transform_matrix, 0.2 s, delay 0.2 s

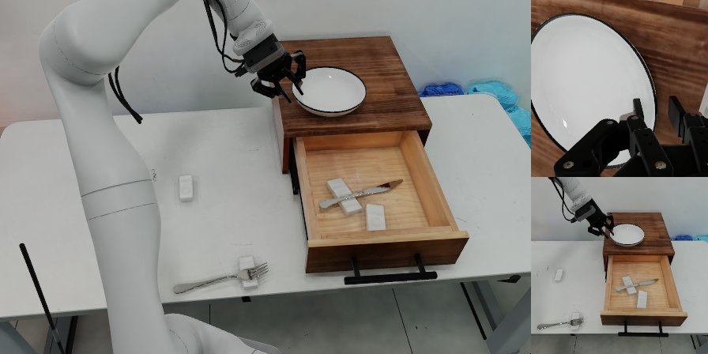R 665 175 182, 29 -40 -87, -51 70 -50, 30. Camera -179 -82 863, 63 24 -74, 36 -93 0
matrix: -0.810 -0.511 0.287 0.665 -0.587 0.702 -0.404 0.175 0.005 -0.496 -0.868 0.182; gripper: 0.030

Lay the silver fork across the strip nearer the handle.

matrix: -0.722 -0.621 0.306 0.618 -0.692 0.635 -0.344 0.189 0.019 -0.460 -0.888 0.203; gripper: 0.040
